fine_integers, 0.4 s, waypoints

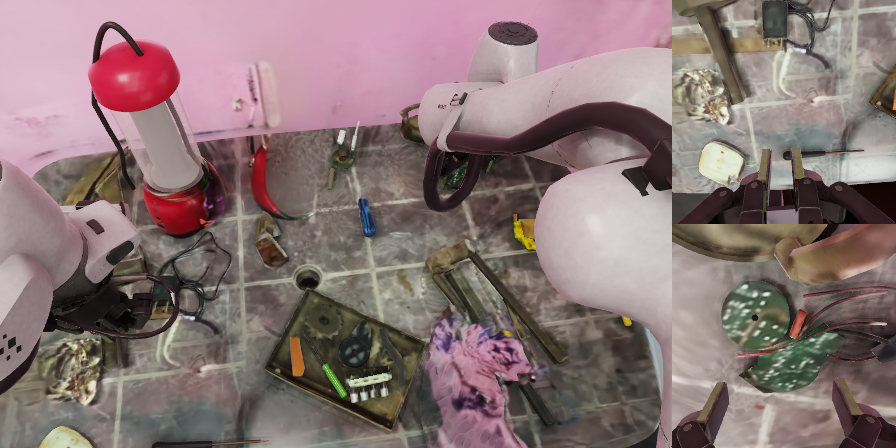R 672 -354 24, 0 0 -100, 27 -96 0, 91. L 360 215 196, 1 0 -100, -3 -100 0, 22. Camera 110 -43 850, 50 -5 -86, -11 -99 0
67224,-35355,2426,-31131,-4205,53,9080,36047,21477,19603,-31392,542,-92,2176

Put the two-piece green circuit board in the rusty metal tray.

67899,-35368,515,-31145,-4218,-277,9050,36051,21472,19594,-31386,552,-81,2141
